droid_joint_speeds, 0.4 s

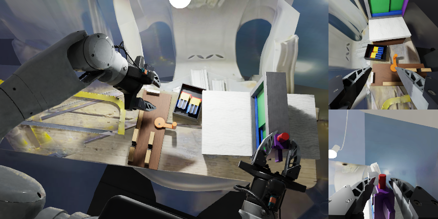R joints -106 -45 34 -105 4 -35 -68, 324 -178 254, 100 -3 10, -3 -100 1, 40. L joints 76 -42 -52 -88 -1 15 -56, 361 154 125, 10 -57 -82, -99 -17 0, 60. Camera 88 22 992, 27 10 -96, 35 -94 0

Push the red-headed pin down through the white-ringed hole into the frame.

[-0.23, 0.03, -0.05, -0.06, -0.28, -0.06, -0.21, 0.49, 0.00, 0.00, 0.00, 0.00, 0.00, 0.00, 0.00, 0.24]
